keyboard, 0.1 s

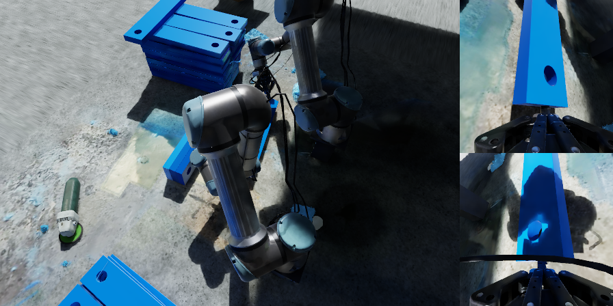R 222 1147 1156, 29 80 -52, -82 49 29, 0. L 48 1145 648, 55 80 22, 83 -49 -27, 0. Camera 1212, 0 83 55, 100 0 0

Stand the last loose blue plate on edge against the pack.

R> a11 r2 s7 i2 j4 x1 L> a15 r2 s6 i2 j5
